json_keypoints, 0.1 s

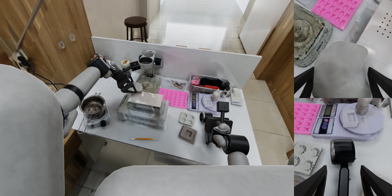R 468 -252 98, 81 -12 -58, -15 -99 0, 48. L 629 135 171, 16 -55 -82, -96 -28 0, 75. Base. Camera 62 58 679, 69 1 -72, 0 -100 -1
{"right": {"points": [371.4, -237.5, 167.1, 473.2, -218.6, 97.6, 463.3, -285.7, 97.9]}, "left": {"points": [609.2, 201.1, 268.9, 582.8, 121.6, 170.7, 674.3, 148.5, 170.6]}, "base": [0.0, 0.0, 0.000]}

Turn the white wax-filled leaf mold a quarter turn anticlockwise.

{"right": {"points": [371.4, -237.5, 167.0, 473.2, -218.7, 97.6, 463.3, -285.6, 97.9]}, "left": {"points": [609.2, 200.7, 269.8, 585.2, 121.9, 171.6, 671.9, 147.4, 171.4]}, "base": [0.0, 0.0, -0.001]}
